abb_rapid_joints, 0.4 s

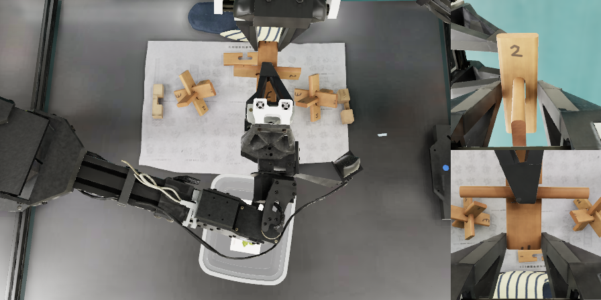R joints -26 28 -45 22 115 -106, 129 -27 281, -37 1 -93, 3 100 0, 27. L joints -15 34 -18 85 103 -17, 81 -28 271, 100 -2 -1, -1 0 -100, 27. Camera -141 14 790, 22 3 -98, 3 -100 -2
T_ROB_R: MoveAbsJ [-25.6,27.8,-45.0,21.9,114.8,-105.7], vmax, fine, tool0;
T_ROB_R: g_MoveTo 27.1;
T_ROB_L: MoveAbsJ [-14.9,34.5,-17.6,84.9,102.5,-17.4], vmax, fine, tool0;
T_ROB_L: g_MoveTo 26.8;

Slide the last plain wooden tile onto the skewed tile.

T_ROB_R: MoveAbsJ [-25.2,27.4,-44.9,21.8,114.6,-105.9], vmax, fine, tool0;
T_ROB_R: g_MoveTo 0.0;
T_ROB_L: MoveAbsJ [-14.2,34.5,-18.0,85.2,102.6,-16.6], vmax, fine, tool0;
T_ROB_L: g_MoveTo 0.0;
